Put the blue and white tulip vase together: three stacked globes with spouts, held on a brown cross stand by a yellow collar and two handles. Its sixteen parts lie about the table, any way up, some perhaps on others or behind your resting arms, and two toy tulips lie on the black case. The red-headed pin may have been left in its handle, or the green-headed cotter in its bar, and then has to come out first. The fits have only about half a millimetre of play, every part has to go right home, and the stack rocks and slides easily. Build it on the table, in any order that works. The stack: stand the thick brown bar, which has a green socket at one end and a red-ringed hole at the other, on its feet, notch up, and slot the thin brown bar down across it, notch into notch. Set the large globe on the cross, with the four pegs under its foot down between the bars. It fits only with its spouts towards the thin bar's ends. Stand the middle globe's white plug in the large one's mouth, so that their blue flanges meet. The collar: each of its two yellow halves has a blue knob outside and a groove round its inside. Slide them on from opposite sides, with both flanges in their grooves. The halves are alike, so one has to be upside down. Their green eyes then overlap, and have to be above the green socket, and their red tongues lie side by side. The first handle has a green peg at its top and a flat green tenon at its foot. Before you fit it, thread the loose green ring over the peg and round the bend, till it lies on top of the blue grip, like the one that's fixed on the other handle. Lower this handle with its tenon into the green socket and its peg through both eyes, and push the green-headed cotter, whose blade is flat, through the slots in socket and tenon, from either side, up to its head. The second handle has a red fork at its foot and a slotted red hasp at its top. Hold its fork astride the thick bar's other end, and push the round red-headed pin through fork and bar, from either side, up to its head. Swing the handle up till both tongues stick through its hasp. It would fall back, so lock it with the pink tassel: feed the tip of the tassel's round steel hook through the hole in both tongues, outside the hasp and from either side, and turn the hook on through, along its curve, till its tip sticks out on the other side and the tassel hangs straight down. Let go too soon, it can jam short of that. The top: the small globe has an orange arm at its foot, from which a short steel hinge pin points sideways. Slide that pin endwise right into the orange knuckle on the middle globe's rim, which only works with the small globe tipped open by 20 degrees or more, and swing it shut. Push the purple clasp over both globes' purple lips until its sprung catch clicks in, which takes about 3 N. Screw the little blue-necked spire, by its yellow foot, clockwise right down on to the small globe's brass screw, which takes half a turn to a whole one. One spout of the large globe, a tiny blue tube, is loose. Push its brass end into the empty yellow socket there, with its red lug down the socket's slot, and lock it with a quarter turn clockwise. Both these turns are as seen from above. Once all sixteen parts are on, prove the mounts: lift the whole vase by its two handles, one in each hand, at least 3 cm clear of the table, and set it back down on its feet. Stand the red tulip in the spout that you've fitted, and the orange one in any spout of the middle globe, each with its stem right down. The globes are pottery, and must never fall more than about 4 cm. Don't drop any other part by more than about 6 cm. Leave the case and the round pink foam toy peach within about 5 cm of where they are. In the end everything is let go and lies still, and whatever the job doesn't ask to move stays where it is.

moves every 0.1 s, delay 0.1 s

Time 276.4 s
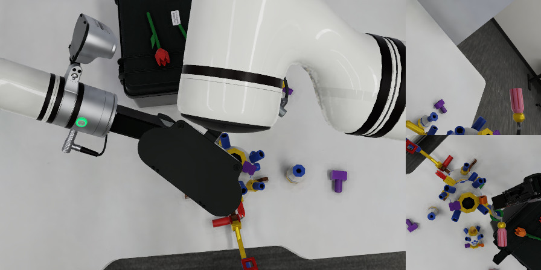C574 R514644306511594532420489559025e556575274 L504667293587547485531424442004e424625254

hold
R498507499501499499500
R495514498
R493521496
R493524497500498499500
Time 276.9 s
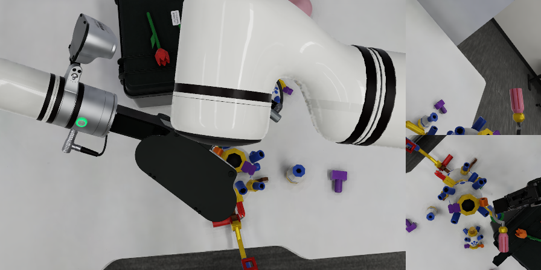C574 R513647305511594533420489558025e556577275 L504667294587547486531425442004e424625254

R495526498
R495525499
R498521501
R500517503
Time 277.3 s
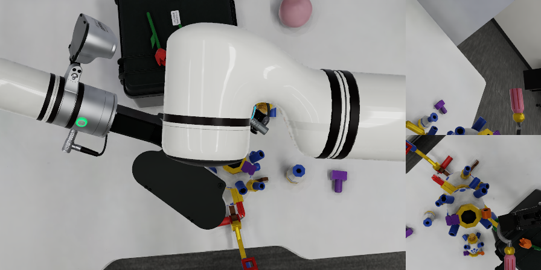C574 R511657305512593534419490557025e554582275 L504667294587547486531425442004e424625254

R501513503
R501511503
R500506502
hold
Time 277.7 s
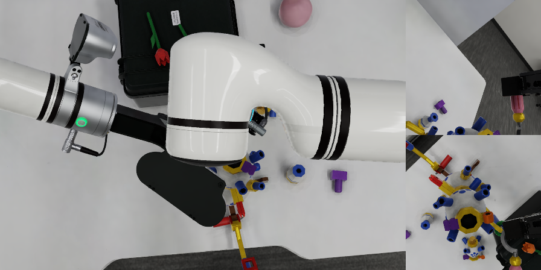C574 R511662306511593534418490557025e554585276 L504667294587547486531425442004e424625254

R500499500500500499475
R500499500500500499475
R500499500500500500486
R500500500500500500489
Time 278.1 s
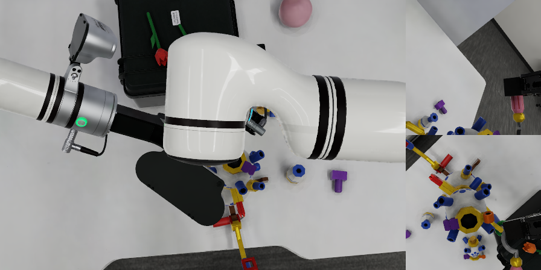C574 R512662306512593534419490557012e554586276 L504666294587547486531425442004e424625254

R500500500500500500489
R500500500500500500489
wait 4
L500500500500500500514
L500500501500500500511
L500500501500500500508
hold
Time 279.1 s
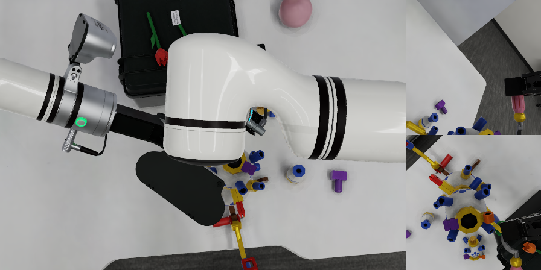C574 R512662306512593534419490557012e554586276 L504667294587547486531425442014e424625254

L497497500
L492495501
L488493502
L486492503
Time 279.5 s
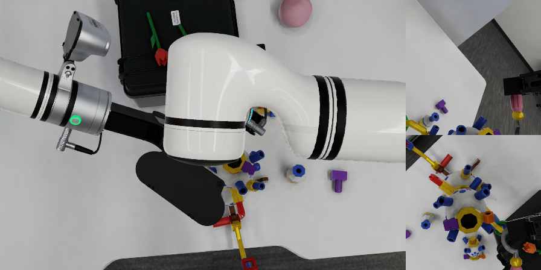C574 R512662306512593534419490557012e554586276 L502666294587547486531425442014e423624254

L485490503
L483490503
L491500498504500499500
L499509492508500499500
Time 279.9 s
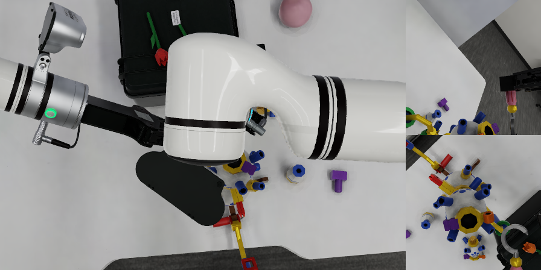C574 R512662306512593534419490557012e554586276 L496662295587547487531425441014e420623253

L502519486512501498500
L502524483516501497500
L503530479519500497500
L503532477521500497500
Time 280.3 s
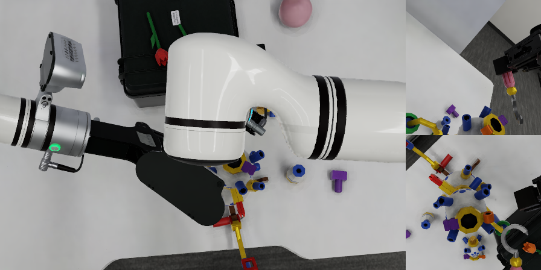C574 R512662306512593534419490557012e554586276 L497670290588547495528439426014e416631242

L504533476521501498500
L504533476522500499500e511530447
L505533476522500499500e516527445
L504533477521500499500
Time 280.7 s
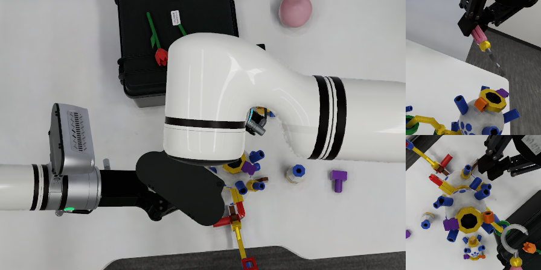C574 R512662306512593534419490557012e554586276 L499683280589545509526468409014e418643221

L504532476521500501500
L505532476521499501500
L505532476521499502516
L505532476521499503516
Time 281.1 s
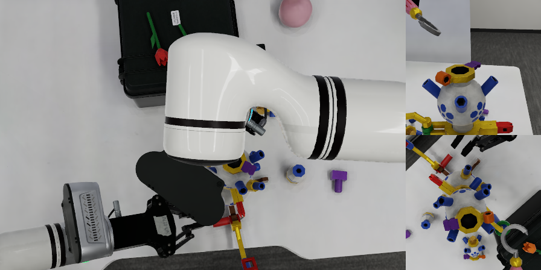C574 R512662306512593534419490557012e554586276 L501697271588542523524502403016e427649201

L505532476521499503510
L505532476521498503500
L505531477520498504500
L505530477519498505500e517497483
